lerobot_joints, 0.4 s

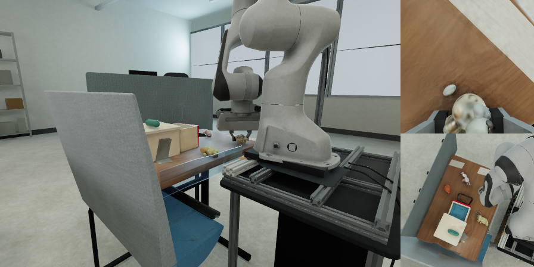R joints -40 27 9 -169 14 193 39, 227 -149 21, -3 3 -100, -64 -77 -1, 40. Camera -238 576 229, 68 -70 -22, -72 -70 0
{"j1.pos": -39.6, "j2.pos": 27.0, "j3.pos": 8.8, "j4.pos": -168.6, "j5.pos": 14.0, "j6.pos": 193.2, "j7.pos": 39.2, "grip.pos": 51}

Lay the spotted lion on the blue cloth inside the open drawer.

{"j1.pos": -29.0, "j2.pos": 12.9, "j3.pos": -0.6, "j4.pos": -170.4, "j5.pos": 14.7, "j6.pos": 176.9, "j7.pos": 40.1, "grip.pos": 48}
